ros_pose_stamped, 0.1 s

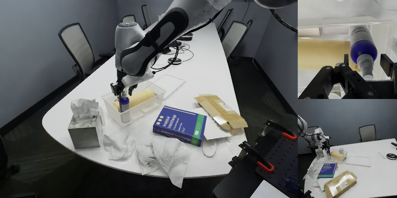R 723 247 162, 18 -1 -98, 1 100 -1, 58. Camera 133 578 614, 63 -52 -57, -62 -78 2
pose: {position: {x: 0.7229, y: 0.2466, z: 0.1621}, orientation: {x: 0.002, y: 0.996, z: -0.005, w: 0.090}}
gripper: {position: 0.0576}

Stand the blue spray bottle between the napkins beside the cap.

pose: {position: {x: 0.7297, y: 0.2486, z: 0.1640}, orientation: {x: 0.003, y: 0.995, z: 0.001, w: 0.102}}
gripper: {position: 0.0573}
